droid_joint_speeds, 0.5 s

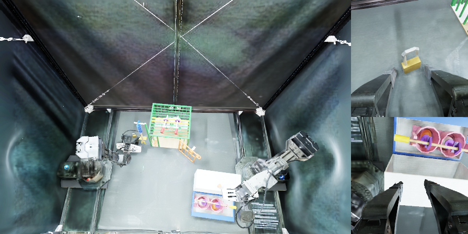R joints 34 -25 24 3 89 -58, -134 -283 235, -6 -1 -100, -5 100 -1, 30. L joints 11 16 65 102 57 -169, 221 265 11, 86 -12 -49, -14 -99 -1, 44. Camera -216 10 1234, 44 -1 -90, 1 -100 2

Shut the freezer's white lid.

[-0.40, -0.15, 0.13, 0.18, -0.15, 0.23, 0.50, 0.00, 0.00, 0.00, 0.00, 0.00, 0.00, 0.27]
